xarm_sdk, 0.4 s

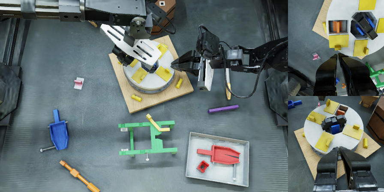R 71 -92 76, 16 88 -44, 98 -18 1, 1. L 61 50 120, 5 17 -98, -58 -80 -16, 1. Camera -247 -8 722, 33 1 -94, 0 -100 0
right.set_servo_cartesian([71.4, -91.8, 75.6, 178.9, -63.8, 80.8])
right.set_gripper_position(20)
left.set_servo_cartesian([60.6, 49.8, 119.7, -170.6, 3.2, -35.4])
left.set_gripper_position(12)

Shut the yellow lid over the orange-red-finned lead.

right.set_servo_cartesian([71.8, -97.6, 62.8, 178.6, -61.5, 80.6])
right.set_gripper_position(27)
left.set_servo_cartesian([68.4, 43.0, 111.1, -170.6, 3.2, -35.8])
left.set_gripper_position(15)
